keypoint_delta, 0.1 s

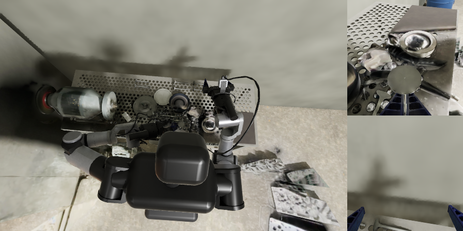R 244 892 491, -11 27 95, 99 1 12, 103. L 48 994 247, 90 35 27, 29 0 -96, 5. Camera 1081, 1 96 29, 100 -1 0

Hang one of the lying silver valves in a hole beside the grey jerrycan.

L500508499499500505502500494
